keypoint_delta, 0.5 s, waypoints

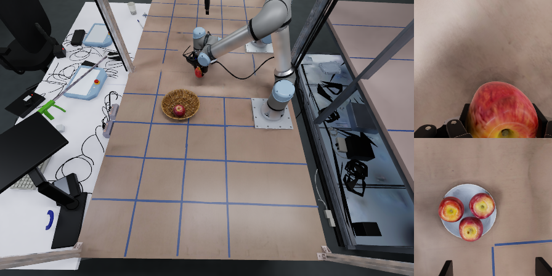R 28 690 1347, 5 100 1, 7 -1 100, 88. L -24 984 1080, 0 100 0, -76 0 65, 67. Camera 1017, 3 88 47, 100 -3 0

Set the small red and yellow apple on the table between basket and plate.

L500501500484500513517500487
